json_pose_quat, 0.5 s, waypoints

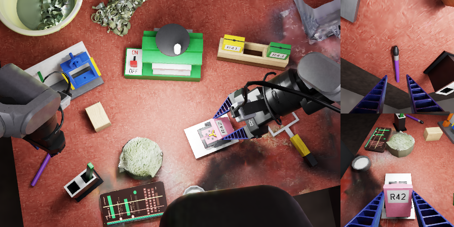R 326 -114 83, -22 76 -61, 96 28 0, 54. L 327 329 58, -20 14 -97, -56 -83 0, 40. Camera 133 36 1120, 23 -3 -97, -12 -99 0
{"right": {"position": [0.326, -0.114, 0.083], "rotation": [0.352, -0.540, -0.717, -0.265], "gripper": 0.054}, "left": {"position": [0.327, 0.329, 0.058], "rotation": [0.038, -0.948, 0.293, 0.119], "gripper": 0.040}}

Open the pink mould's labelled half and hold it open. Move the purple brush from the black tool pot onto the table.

{"right": {"position": [0.332, -0.122, 0.089], "rotation": [0.403, -0.522, -0.686, -0.307], "gripper": 0.013}, "left": {"position": [0.325, 0.330, 0.058], "rotation": [0.038, -0.948, 0.294, 0.121], "gripper": 0.041}}
